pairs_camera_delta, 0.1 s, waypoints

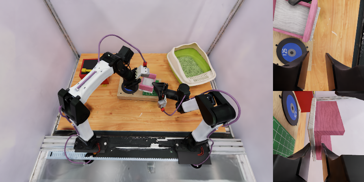R 108 -36 826, -95 -25 18, -1 -56 -83, 19. L -8 -27 752, 63 44 65, -1 83 -55, 35. Camera 854, -2 -50 -86

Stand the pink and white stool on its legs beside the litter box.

R: position x=+39 y=+11 z=+5 rotation rx=-17.9 ry=-1.2 rz=+9.4 grip=-19 | L: position x=-35 y=-20 z=+25 rotation rx=+3.7 ry=-7.1 rz=-10.7 grip=+1
